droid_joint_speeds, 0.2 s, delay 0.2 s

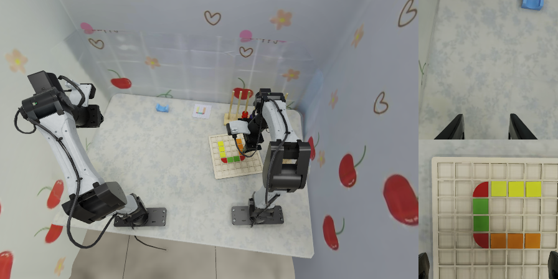R joints -3 91 74 -77 -22 -102, 262 -178 148, -5 38 -92, 99 15 1, 90. L joints 30 78 101 -85 14 26, 260 331 325, 51 1 -86, 1 -100 -1, 34. Camera -168 -46 914, 50 0 -87, -1 -100 -1

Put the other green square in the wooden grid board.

done
